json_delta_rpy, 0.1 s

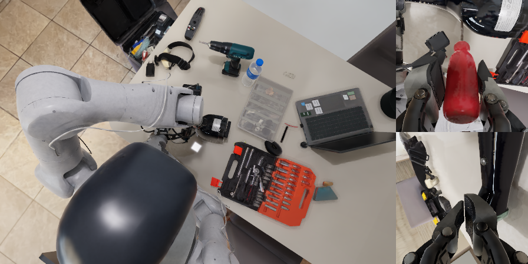R 344 191 48, 80 25 -54, -52 -15 -84, 0. L 343 51 222, 9 -6 -99, 44 -89 10, 32. Camera 199 -61 1086, 14 10 -99, 56 -83 0

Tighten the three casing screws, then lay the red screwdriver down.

{"right": {"position": {"x": 0.0, "y": 0.0, "z": -0.6}}, "left": {"position": {"x": 1.4, "y": 0.5, "z": 0.0}, "rotation": {"roll": 0.1, "pitch": 0.1, "yaw": -4.1}, "grip": 0.00}}
